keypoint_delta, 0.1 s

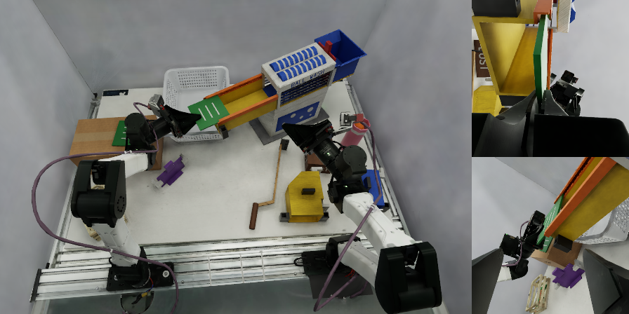R 152 649 477, -56 -17 81, 33 85 40, 83. L -133 703 565, 81 -5 58, -5 -100 -2, 5. Camera 932, -1 86 51, 100 1 0

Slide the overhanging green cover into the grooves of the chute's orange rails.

R500500500499496498502504502 L508500505500505499499495499
